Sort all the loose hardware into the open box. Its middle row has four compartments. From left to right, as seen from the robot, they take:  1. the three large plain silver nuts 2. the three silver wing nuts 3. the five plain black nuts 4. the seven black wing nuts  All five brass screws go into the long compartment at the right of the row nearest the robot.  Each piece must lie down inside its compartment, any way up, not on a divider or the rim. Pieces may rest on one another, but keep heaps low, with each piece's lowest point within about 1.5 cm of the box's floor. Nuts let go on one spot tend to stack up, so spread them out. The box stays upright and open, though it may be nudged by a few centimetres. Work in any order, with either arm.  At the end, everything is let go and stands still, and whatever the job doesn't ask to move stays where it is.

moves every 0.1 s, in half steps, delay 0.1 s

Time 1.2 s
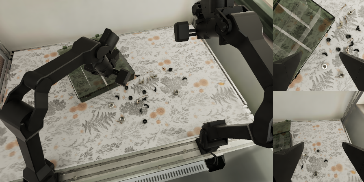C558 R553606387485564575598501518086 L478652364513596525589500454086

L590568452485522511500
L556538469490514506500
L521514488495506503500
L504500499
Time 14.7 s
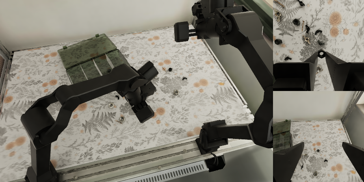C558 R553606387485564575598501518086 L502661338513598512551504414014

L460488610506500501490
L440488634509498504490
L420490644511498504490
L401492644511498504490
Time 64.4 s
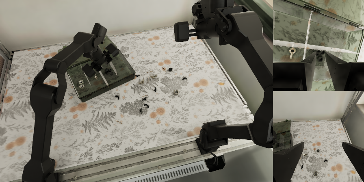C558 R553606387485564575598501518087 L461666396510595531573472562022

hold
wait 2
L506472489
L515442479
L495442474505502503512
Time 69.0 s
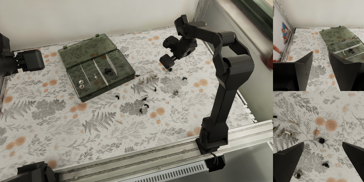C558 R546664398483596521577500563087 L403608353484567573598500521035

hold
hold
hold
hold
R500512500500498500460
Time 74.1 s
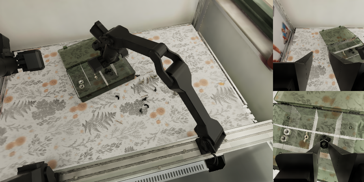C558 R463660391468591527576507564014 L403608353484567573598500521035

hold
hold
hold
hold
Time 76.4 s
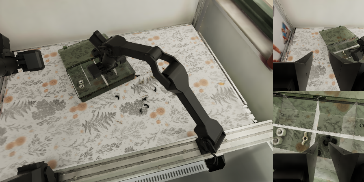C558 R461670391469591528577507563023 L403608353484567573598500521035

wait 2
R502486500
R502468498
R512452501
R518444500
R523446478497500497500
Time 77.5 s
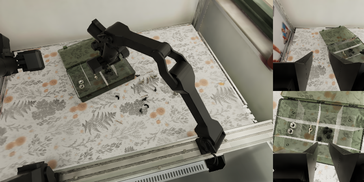C558 R467652383473593524577506563023 L403608353484567573598500521035

R526446448491500492500
R515468470495500495500
R504490491
hold
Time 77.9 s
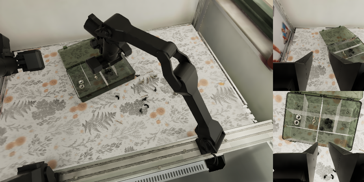C558 R471644375478595520578505563023 L403608353484567573598500521035

hold
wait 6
R502516492495502497500
R508558465486502489500
R517604432476500478500
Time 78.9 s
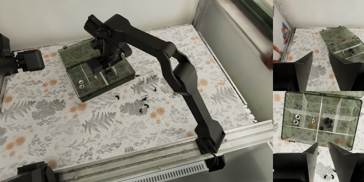C558 R471646374480596519579504562023 L403608353484567573598500521035

R532630411472500469500
R539616414476502470500
R534576440484502480500
R516530475493500492500
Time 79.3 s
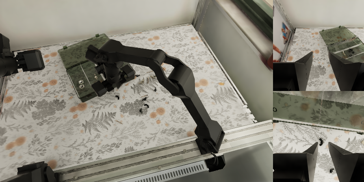C558 R478668358499600503580499561023 L403608353484567573598500521035

R501504496
hold
hold
hold
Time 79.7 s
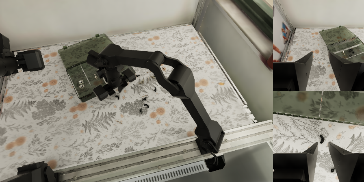C558 R479670356500600501580499560023 L403608353484567573598500521035

hold
R500504498
R502510500
R500510498500498500500
R498508500500496500500
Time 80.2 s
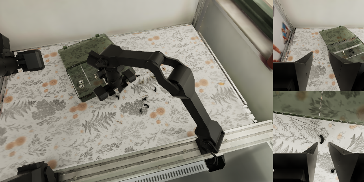C558 R479671356500600501580499560023 L403608353484567573598500521035

R498506498
R498506500
R500508500500498500500
R500510500
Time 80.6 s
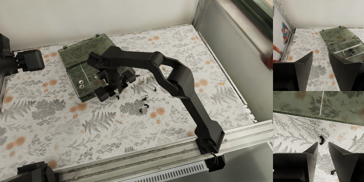C558 R479672356500600501579499562023 L403608353484567573598500521035

R500510500
R500508498500498500500
R500506500
R500508500
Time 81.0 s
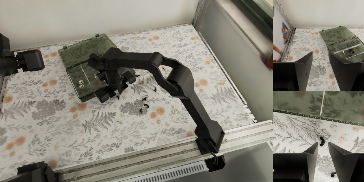C558 R479674356500600501578499563023 L403608353484567573598500521035

R498508502
R500510500
R500510500
R500506500
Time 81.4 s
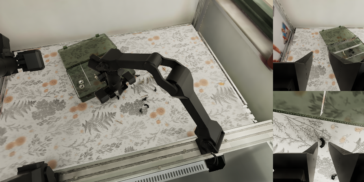C558 R479676356500600501578499563023 L403608353484567573598500521035

R500508500
R500508498
R500506500
R500508500
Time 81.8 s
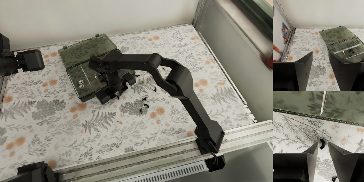C558 R479677356500600501578499563023 L403608353484567573598500521035

R500508500
R498508500
R500500500
R500500500
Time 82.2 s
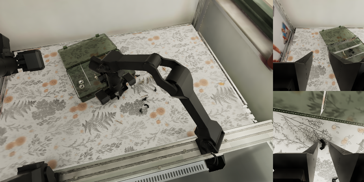C558 R479678356500600501578499563023 L403608353484567573598500521035

R502502500
R502500500
hold
R500500500500500500477
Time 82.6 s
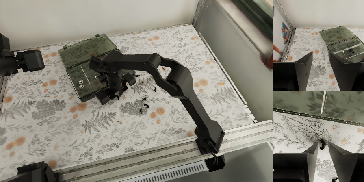C558 R479678356500600501578499563023 L403608353484567573598500521035

R500502500500500500477
R502502500500500500490
R500500500500500500491
R502502500500500500491
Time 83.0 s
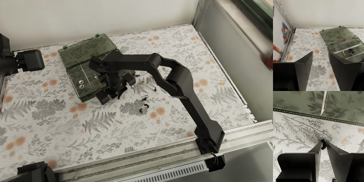C558 R479678356500600501578500563011 L403608353484567573598500521035

hold
R498478498
R500456498
R498442528505500505491
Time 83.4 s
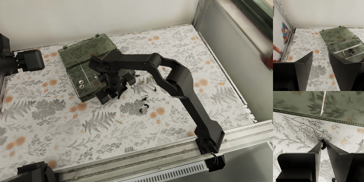C558 R479676356500600501578500563011 L403608353484567573598500521035

R496438556510498508491
R497440571514498511491
R495440569514498511491
R493442568514498513491
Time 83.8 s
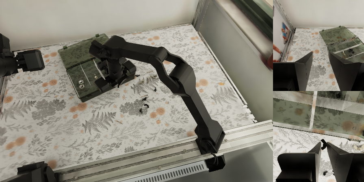C558 R479665366495600507577499564011 L403608353484567573598500521035

R495438569514498513491
R497462540509500508491
R497484512
R496498499
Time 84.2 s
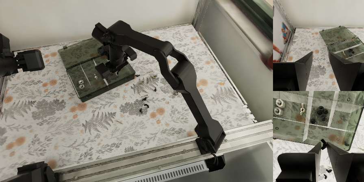C558 R478656377489598513576500565011 L403608353484567573598500521035

hold
hold
R498496500
hold
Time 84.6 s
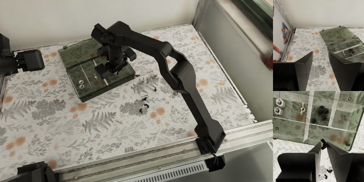C558 R478656377489598513576500564011 L403608353484567573598500521035

hold
hold
R495506532505498505491
R488516602519496516491
R492522658530496523491
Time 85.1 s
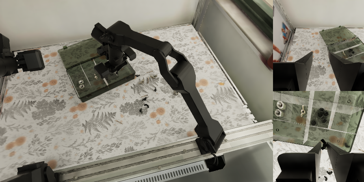C558 R477657381486598516576500565011 L403608353484567573598500521035

R500516641527498518491
R500506567512498509491
R495500513
R498498498
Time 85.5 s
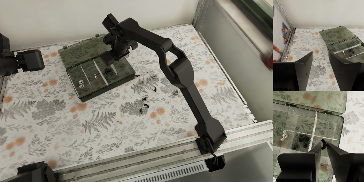C558 R477661403476593529575499566011 L403608353484567573598500521035

hold
hold
hold
hold
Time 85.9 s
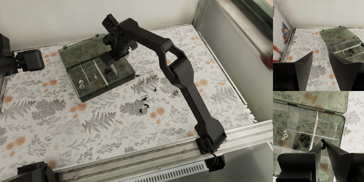C558 R477661402476593528575499566011 L403608353484567573598500521035

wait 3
R496512499
R498520502
R496528499
R496530499
R498530500
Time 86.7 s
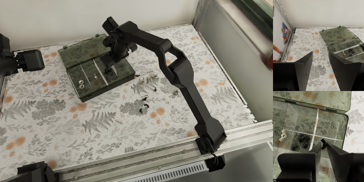C558 R476665402475593528575499566011 L403608353484567573598500521035

R498528500
R500526500
R500526500
R500516500
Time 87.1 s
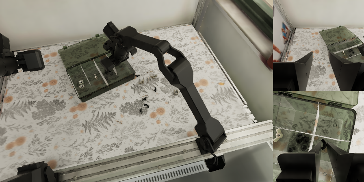C558 R476670402475593528575499567011 L403608353484567573598500521035

R500512500
R500504500500500500514
R500502502500500500509
R500500500500500500508
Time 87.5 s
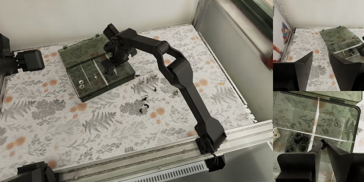C558 R476672402475593528575499567018 L403608353484567573598500521035

R500500500500502500495
R500502498500500500506
hold
hold
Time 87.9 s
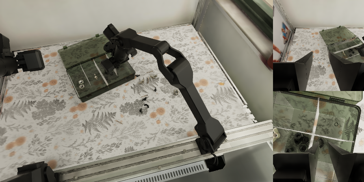C558 R476672402475593528575500566019 L403608353484567573598500521035

hold
hold
R502482498
R505466497
R510446492
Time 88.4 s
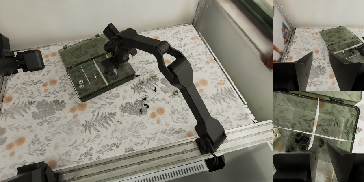C558 R476670402475593528575500566019 L403608353484567573598500521035

R519440488
R531450490497502497500
R540464496495506497500
R529486498497504497500
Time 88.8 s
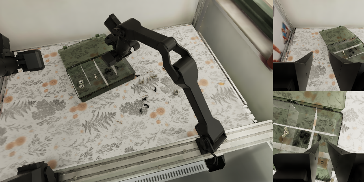C558 R481659401476593528576500565019 L403608353484567573598500521035

R510496500
hold
hold
hold
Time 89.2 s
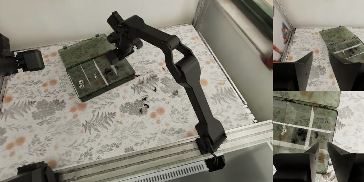C558 R483657401477593527576500564019 L403608353484567573598500521035

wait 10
R535510510495504495500
R620538524483516484500
R715560526471528473500
R765566504463534472500
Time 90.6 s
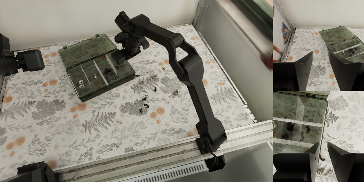C558 R498662403485597521580500559019 L403608353484567573598500521035

R743558475462532477500
R659536467472522486500
R563512481487510495500
R508500493
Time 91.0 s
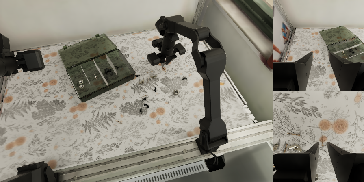C558 R538670399500600501590499543019 L403608353484567573598500521035

hold
hold
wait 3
R500512500
R502522502
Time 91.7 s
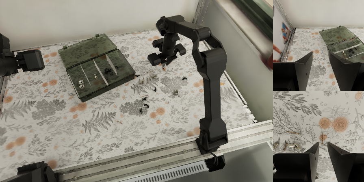C558 R538670399500600500590500543019 L403608353484567573598500521035

R502528502
R500528500
R500520500
R500516500
